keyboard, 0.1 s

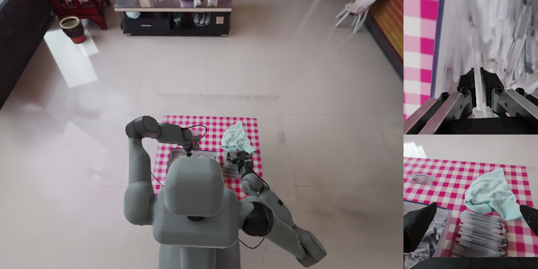R 200 1175 544, -9 58 81, 100 2 10, 100. L -102 1392 614, 0 100 0, 19 0 -98, 8. Camera 1446, -1 87 49, 100 1 0

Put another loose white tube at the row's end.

L> r4 s1 x8
